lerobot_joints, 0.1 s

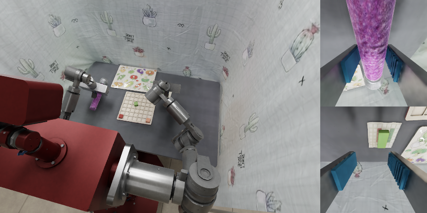R joints 148 -93 34 72 17 -88 54, 558 -186 117, 58 -1 -82, 0 100 -1, 49. L joints 41 101 99 74 21 -107 -6, 462 253 65, 33 26 -91, -5 96 26, 37. Camera -36 -268 910, 49 11 -86, 22 -97 0
{"right_j1.pos": 148.2, "right_j2.pos": -93.3, "right_j3.pos": 33.8, "right_j4.pos": 71.9, "right_j5.pos": 17.0, "right_j6.pos": -88.1, "right_j7.pos": 53.7, "right_grip.pos": 66, "left_j1.pos": 41.3, "left_j2.pos": 101.1, "left_j3.pos": 99.1, "left_j4.pos": 74.1, "left_j5.pos": 20.8, "left_j6.pos": -107.1, "left_j7.pos": -5.8, "left_grip.pos": 51}

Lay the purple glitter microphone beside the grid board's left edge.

{"right_j1.pos": 148.2, "right_j2.pos": -93.3, "right_j3.pos": 33.8, "right_j4.pos": 71.9, "right_j5.pos": 17.0, "right_j6.pos": -88.1, "right_j7.pos": 53.7, "right_grip.pos": 66, "left_j1.pos": 41.6, "left_j2.pos": 102.5, "left_j3.pos": 100.4, "left_j4.pos": 73.7, "left_j5.pos": 21.8, "left_j6.pos": -106.8, "left_j7.pos": -7.1, "left_grip.pos": 38}
